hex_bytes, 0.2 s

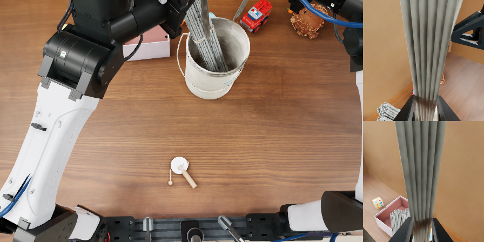R 165 402 418, -64 20 74, 75 -1 66, 19. L 28 406 367, 73 21 65, 66 1 -75, 19. Camera 894, 1 95 31, 100 -1 0

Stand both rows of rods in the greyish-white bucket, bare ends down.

6CA7DE8888087BA7DCD426CB81087C8017CA810D59
